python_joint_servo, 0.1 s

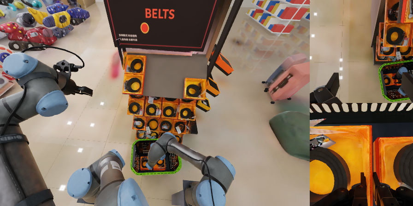R joints -40 -211 -54 -17 101 -139, 353 -19 159, -27 -3 -96, -12 99 0, 11. L joints -45 -53 -110 -86 71 41, 369 364 1306, 48 1 -88, -1 -100 -2, 88. Camera -48 -45 1777, 64 4 -77, 8 -100 1
right.servo_j([-0.699, -3.682, -0.943, -0.297, 1.754, -2.431])
right.gripper.move(0.011)
left.servo_j([-0.789, -0.924, -1.911, -1.493, 1.239, 0.713])
left.gripper.move(0.088)

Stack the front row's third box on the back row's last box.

right.servo_j([-0.700, -3.689, -0.938, -0.299, 1.754, -2.432])
right.gripper.move(0.000)
